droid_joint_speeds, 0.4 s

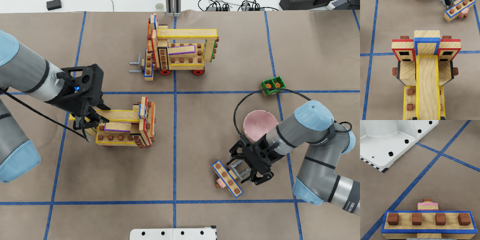R joints 31 -77 91 -36 138 -41, 288 -207 37, -32 48 -82, 83 56 1, 68. L joints -43 -113 -114 -101 -128 24, 422 178 221, -1 -34 -94, -100 4 -1, 31. Camera 186 -21 805, 35 -1 -94, -2 -100 0

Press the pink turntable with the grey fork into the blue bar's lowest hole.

[0.00, 0.00, 0.00, 0.00, 0.00, 0.00, 0.82, -0.03, 0.00, 0.04, -0.06, -0.08, -0.02, 1.00]
